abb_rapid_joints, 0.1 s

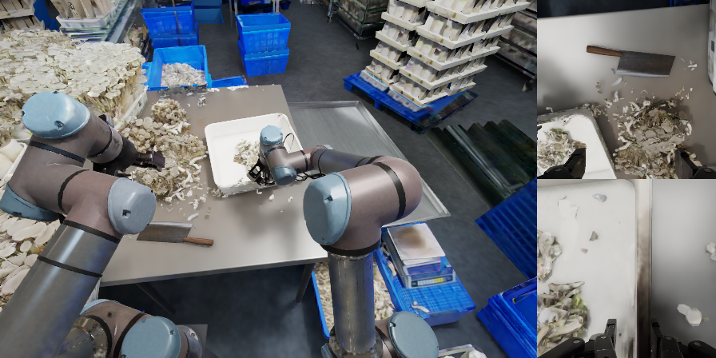R joints 108 -59 94 -138 -91 -85, 621 28 63, 20 5 -98, -95 -23 -21, 36. L joints 72 -125 113 -103 -81 -15, 378 365 407, 47 1 -89, 0 100 1, 88. Camera -97 45 917, 65 -2 -76, -2 -100 1
T_ROB_R: MoveAbsJ [107.8,-58.7,94.5,-137.8,-91.2,-85.5], vmax, fine, tool0;
T_ROB_R: g_MoveTo 35.8;
T_ROB_L: MoveAbsJ [72.1,-125.4,113.0,-103.3,-81.1,-15.3], vmax, fine, tool0;
T_ROB_L: g_MoveTo 87.6;

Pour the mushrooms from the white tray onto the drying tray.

T_ROB_R: MoveAbsJ [107.8,-57.7,94.6,-138.7,-91.2,-85.4], vmax, fine, tool0;
T_ROB_R: g_MoveTo 36.1;
